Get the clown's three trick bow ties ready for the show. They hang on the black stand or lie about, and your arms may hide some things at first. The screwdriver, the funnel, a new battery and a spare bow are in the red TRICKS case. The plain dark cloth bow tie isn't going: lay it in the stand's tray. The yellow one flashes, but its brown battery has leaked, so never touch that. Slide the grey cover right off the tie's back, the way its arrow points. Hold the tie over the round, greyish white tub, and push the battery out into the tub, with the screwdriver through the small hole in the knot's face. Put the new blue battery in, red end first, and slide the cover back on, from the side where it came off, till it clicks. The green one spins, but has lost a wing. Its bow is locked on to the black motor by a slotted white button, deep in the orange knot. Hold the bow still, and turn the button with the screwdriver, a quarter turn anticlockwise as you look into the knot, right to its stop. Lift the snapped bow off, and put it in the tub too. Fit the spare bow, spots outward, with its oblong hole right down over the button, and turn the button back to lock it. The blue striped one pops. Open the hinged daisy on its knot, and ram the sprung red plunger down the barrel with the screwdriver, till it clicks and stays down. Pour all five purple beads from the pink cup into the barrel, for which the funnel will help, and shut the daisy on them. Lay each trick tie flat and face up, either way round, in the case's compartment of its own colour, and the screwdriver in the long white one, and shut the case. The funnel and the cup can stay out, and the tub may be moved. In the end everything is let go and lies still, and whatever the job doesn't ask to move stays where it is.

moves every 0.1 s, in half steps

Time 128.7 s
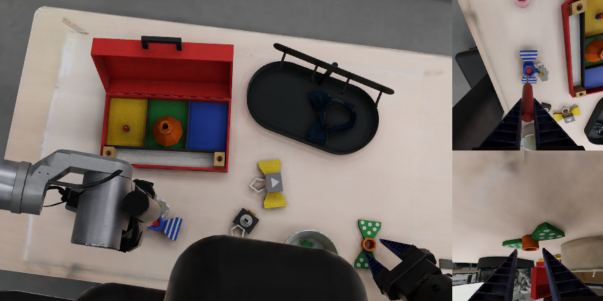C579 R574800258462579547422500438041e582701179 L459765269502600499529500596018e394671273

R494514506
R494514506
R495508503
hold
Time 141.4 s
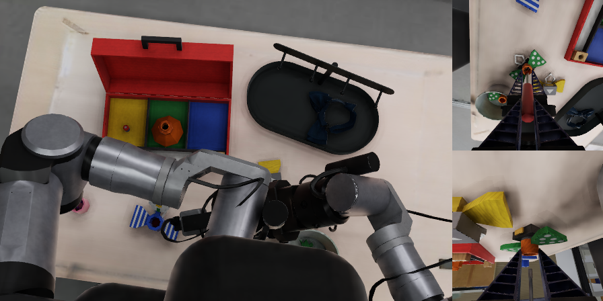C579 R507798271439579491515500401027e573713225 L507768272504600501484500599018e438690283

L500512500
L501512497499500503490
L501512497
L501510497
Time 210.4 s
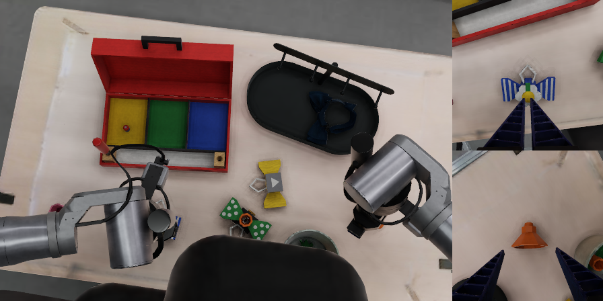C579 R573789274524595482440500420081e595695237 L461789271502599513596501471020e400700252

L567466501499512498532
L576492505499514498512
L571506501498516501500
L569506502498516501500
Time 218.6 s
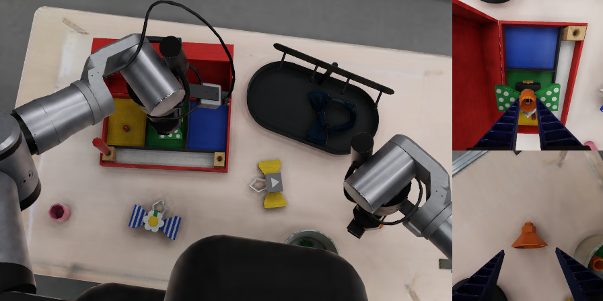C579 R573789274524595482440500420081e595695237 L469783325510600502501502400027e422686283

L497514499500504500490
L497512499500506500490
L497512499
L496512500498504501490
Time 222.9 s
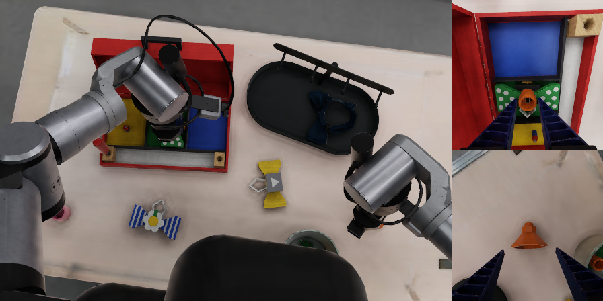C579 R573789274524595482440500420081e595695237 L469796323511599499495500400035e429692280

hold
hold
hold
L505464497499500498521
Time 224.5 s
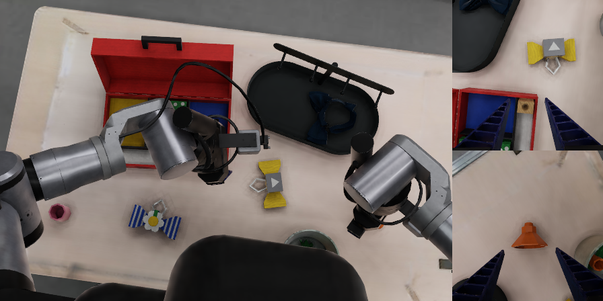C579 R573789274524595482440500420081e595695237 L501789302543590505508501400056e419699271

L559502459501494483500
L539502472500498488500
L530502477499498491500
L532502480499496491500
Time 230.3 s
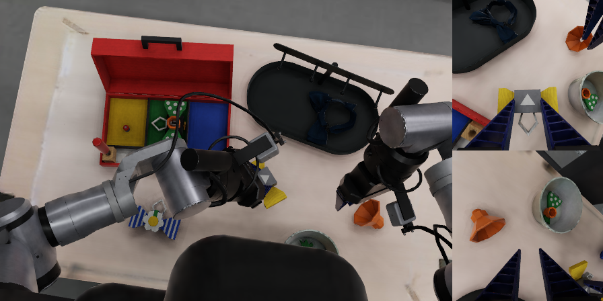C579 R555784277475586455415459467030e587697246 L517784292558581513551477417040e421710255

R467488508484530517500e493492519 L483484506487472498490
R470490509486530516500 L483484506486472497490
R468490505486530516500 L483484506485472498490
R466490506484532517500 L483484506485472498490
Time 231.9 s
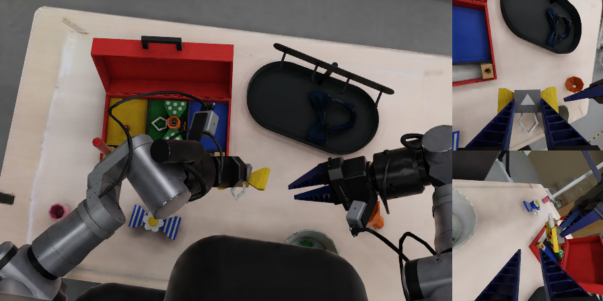C579 R527774283410538481458429556030e578703244 L504772294549585519587451495040e420715240

R466488506485530518500 L484484505487472498490
R466488506485530518500 L482484504487472498490
R466488506485530518500 L484482505486474497490
R466488506485530518500 L483484506485472498490
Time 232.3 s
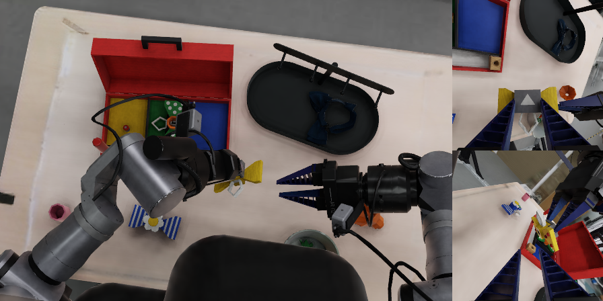C579 R520771285403525498481432571030e577708235 L500769294546587520585451518040e422716238

R469488507485530518500e496520448 L483484506485472498490
R468488505485530518500e494518448 L482484504486472497490
R468492501484528517500 L482484504487472498490
R464490503485528518500 L483484503486472499490e493498504
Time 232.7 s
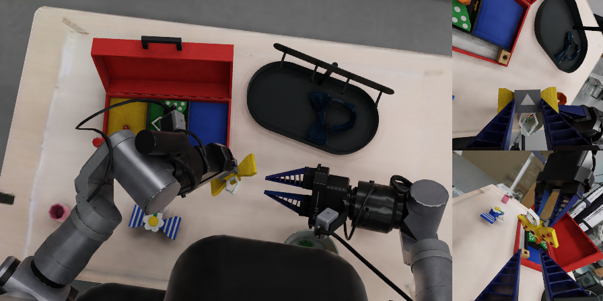C579 R514769287402513518506439579030e575713223 L497766294544588519578453541040e423717236

R467488508488530519500 L484482505486472497490e491496508
R469488507485530518500 L481484507487474498490
R469488507485530518500 L482484504486472499490
R482490504493516511500 L490490504492484498490
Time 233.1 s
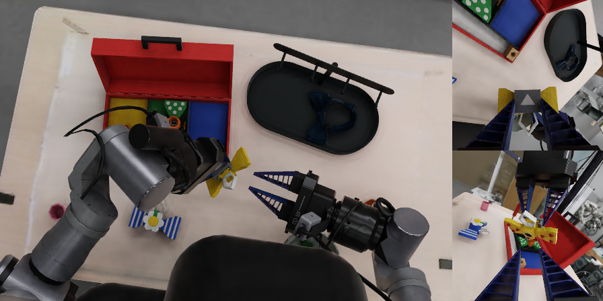C579 R508767288407504536529449581030e569716212 L494763295541589518568457559040e423717237

R485492502494514509500 L491490505495486499490e485494509
R483492506492518510500 L488490503492482498490e481492514
R478492502491518512500 L487488506493486500490
R489494502495510508500 L493492504496492500490
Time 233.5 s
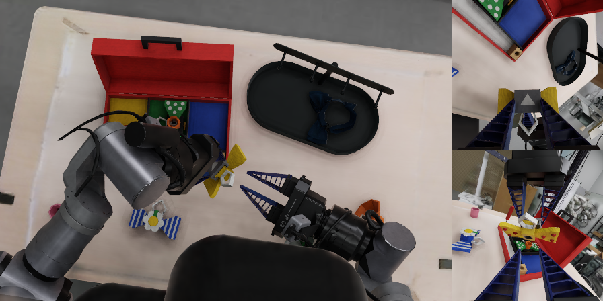C579 R504766289411500545541456580030e565717207 L492762295540590517562460568040e421716238

R492496502496510505500e503498486 L494494506497492499490
R493496504494510506500e504498484 L495494503496490498490e486494508
R486498497494508506500 L492494502495490499490e483492510
R489496502494510506500 L492494502497492502490
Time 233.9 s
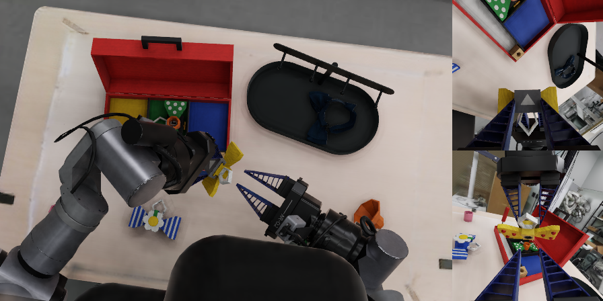C579 R503765290414499552548460578030e564717204 L491761295540590516556462573040e419715239

R489496502494510506500 L495492503497492499490
R489496502497510507500 L495492503497492499490
R494496501498506504500e506498494 L495496503497494499490
Re514498501 Le486494508
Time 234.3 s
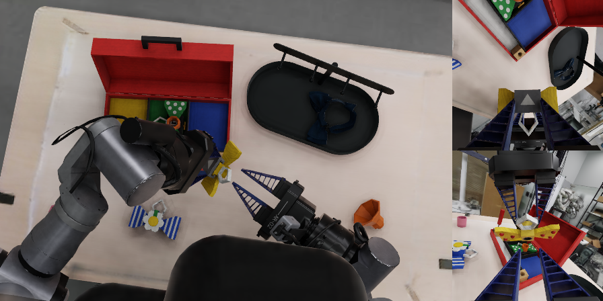C579 R502765290418498557553464576030e563717201 L491760295539590516553463576040e420715240

Le486494508
R496496500
hold
hold
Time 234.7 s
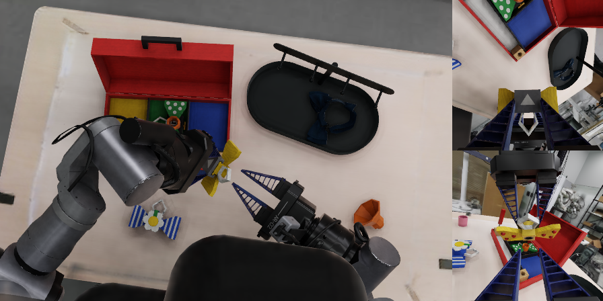C579 R501764290417498556553464577030e564716201 L490760295539591516553463577040e418715241

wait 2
R495500503
R490500506
R486500508
R487502506499500498500
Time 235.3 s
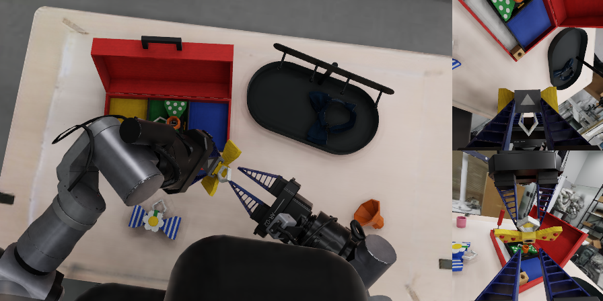C579 R499764291417498556553464577030e563717202 L490760296539590516553463576040e418715241

R490502504e512498504
R490498506e514498508
R487500506
R489498505
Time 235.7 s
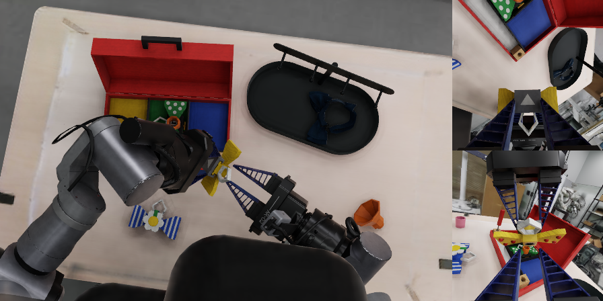C579 R497764292417498556553464577030e564717203 L490760296539590516553463576040e418715241

R493498504
R493498504
R493498504
R494498501
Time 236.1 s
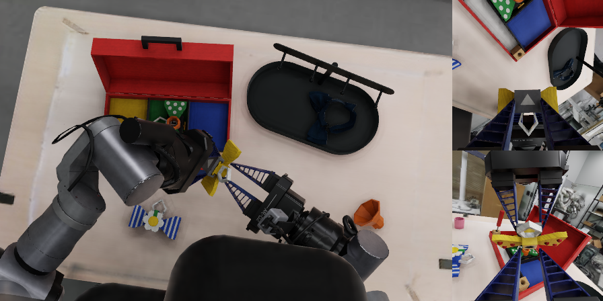C579 R496764293417498556553464577030e564717203 L490760296539591516553463576040e418714241

R496498500e514498503
R496496500e516496504
R496498500
R496496500
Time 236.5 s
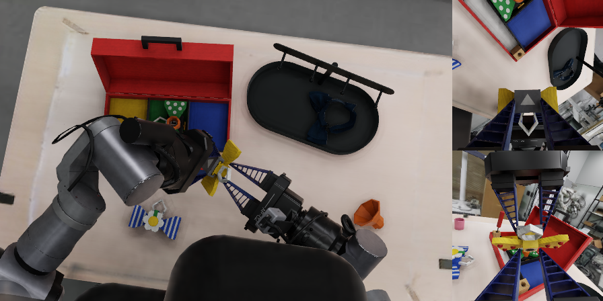C579 R495763293417498556553464577030e566716204 L490760296539591516553463576040e418714241

R497498502
R497498499
hold
hold
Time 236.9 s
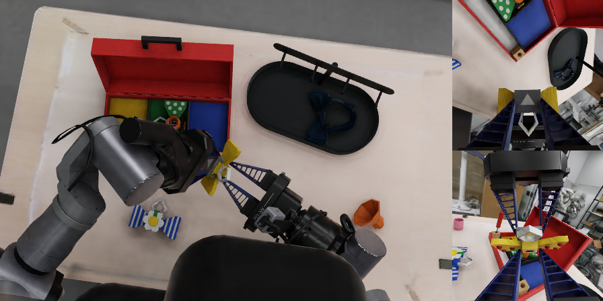C579 R495763294418498557553464576030e566716204 L490760296539591516553463576040e418714241

R500500500499498498470
R500500500499498498470e511498503
R500500500502500499479
R500500500500500500479
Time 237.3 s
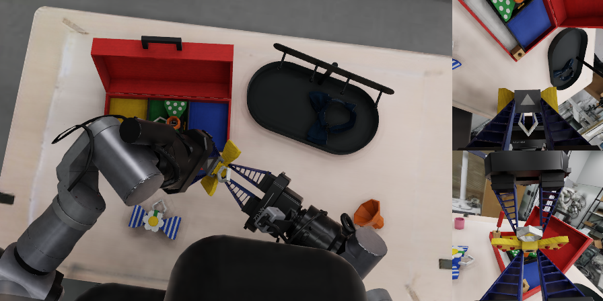C579 R495763293417499556552463577022e567716204 L490760296539591516553463576040e418714241

R500500500500500500479
hold
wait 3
L496506505
L493514511
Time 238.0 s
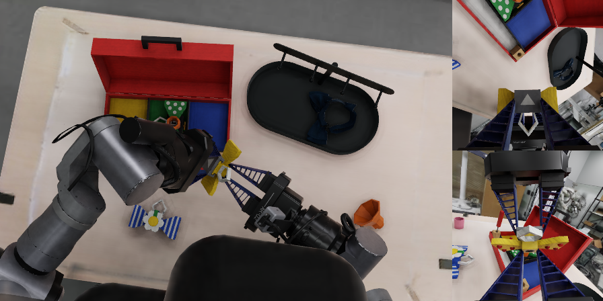C579 R495763294417500556552463577022e567716204 L490761296540590516553463576040e418714241

L489518516
L487518517
L489516516
L491514512
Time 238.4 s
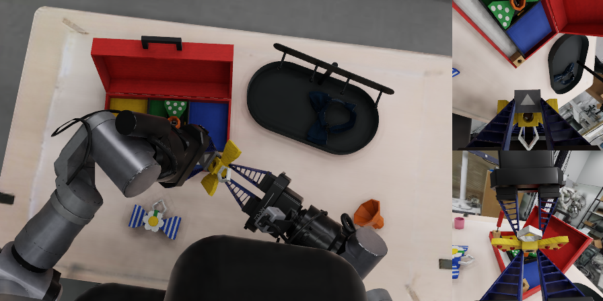C579 R495763293417499556552463577022e567716204 L489764299539590516553463576040e418714241

L492512510
L494506506
L494504506
L495506508
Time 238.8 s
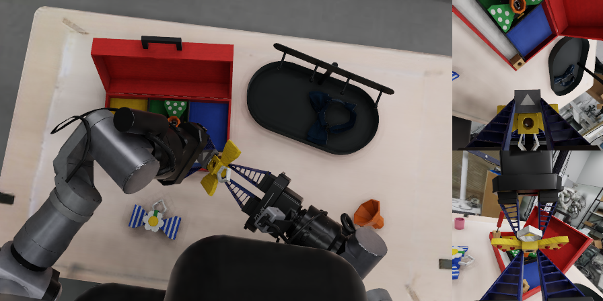C579 R495763293417499556552463577022e567716204 L488765300540590516553463576040e417714241

L494508509
L494508509
L494506506
L495504503
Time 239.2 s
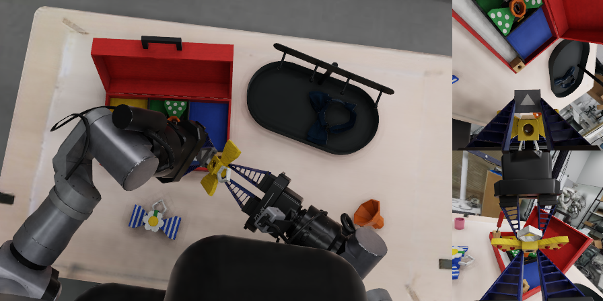C579 R495763293417499556552463577022e567716204 L487767301540590516553463576040e417714242

hold
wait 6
R524484497 L491484494504506502490
R545468493 L485470488509514506490
R559460492 L493486488514522508490
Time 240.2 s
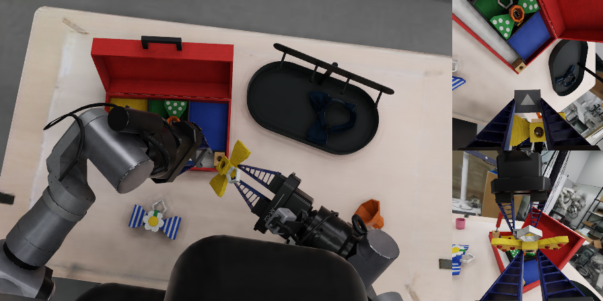C579 R501759292417499556552463577022e572714201 L485764300538591518559462571040e415713242

R557456493 L502510487517526508490
R558458495 L505526485516526511490
R557458493 L507528484517528513490
R535474495 L508528483519530512490
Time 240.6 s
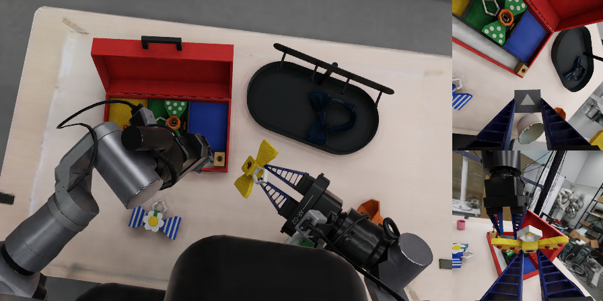C579 R512751291417500556552463577022e580710197 L486769298534591522575459552040e413712241

R511490498 L508528483518530510490
L508528483518530510490
L508530486517530513490
L507532484517530513490
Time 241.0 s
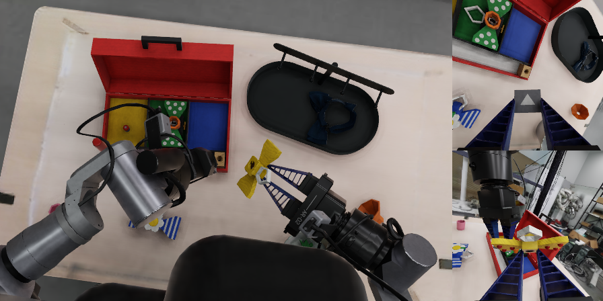C579 R512751291417499556552463577022e581709197 L487774296532591527587460529040e411712240

L508528486519530512490
L505528485519530512490
L506530482516530511490
L506532482517528513490
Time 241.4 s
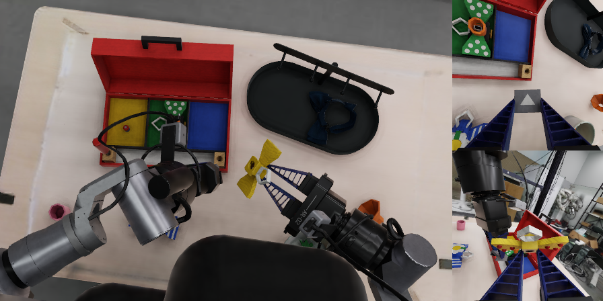C579 R512751291417499556552463577022e581709197 L488780294531589533594465504040e410711239

L507530484517528513490e503504486
L510530482516530511490
L509530485518530510490
L508530483519530512490
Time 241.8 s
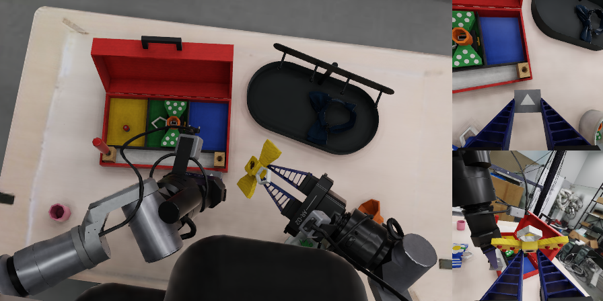C579 R512751291417499556552463577022e581709197 L490785292532587539595475479040e410712238

L506530482517530513490
L507530481516530511490
L505530485517530513490
L506528487516528511490
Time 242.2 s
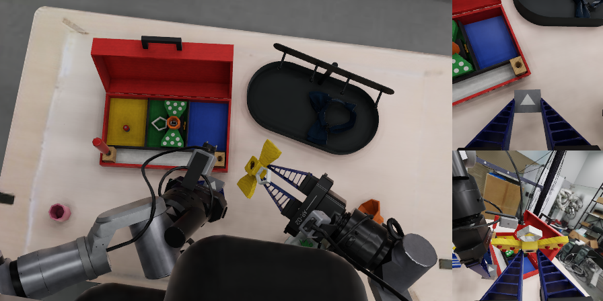C579 R512751291417499556552463577022e581709197 L491791289533584543589487457040e410712237

L509528488515526509490
L507528489515524509490e507506489
L506530487514522508490e509506488
L504530488508512505490
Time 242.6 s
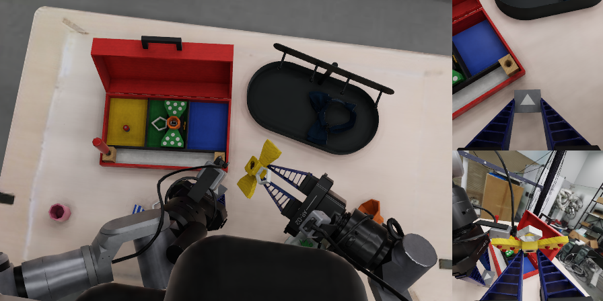C579 R512751291417499556552463577022e581709197 L492797287535581546582498443040e411713236

L502526492502506503490
L504518495501504502490
L505516497
L506512499
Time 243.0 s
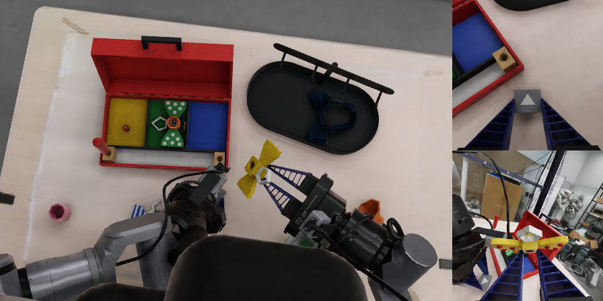C579 R512751291417499556552463577022e581709197 L491801286535582546581499441040e413713235

L506510499503502501490
L504510500
L504510495502504499490
L501510495
